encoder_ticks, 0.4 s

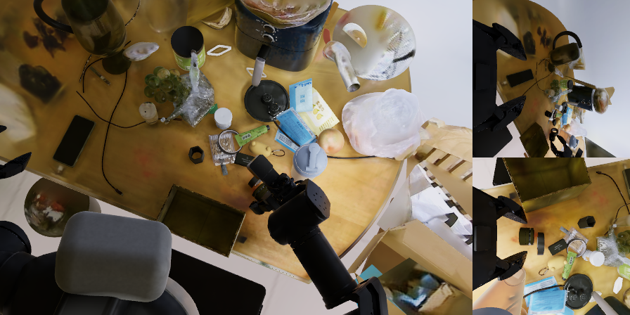R joints -34 -47 55 -113 -17 65 36, 401 -162 42, 14 31 -94, 92 -39 1, 75. L joints 33 8 60 -140 0 45 -77, 265 448 234, 75 -30 -59, -37 -93 0, 92. Camera 131 -184 1410, 24 9 -97, 37 -93 0
1657,1509,2674,760,1852,2787,2462,75,2420,2138,2734,458,2047,2562,1174,92

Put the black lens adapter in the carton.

1662,1527,2685,789,1864,2770,2455,76,2420,2138,2734,458,2047,2562,1174,92
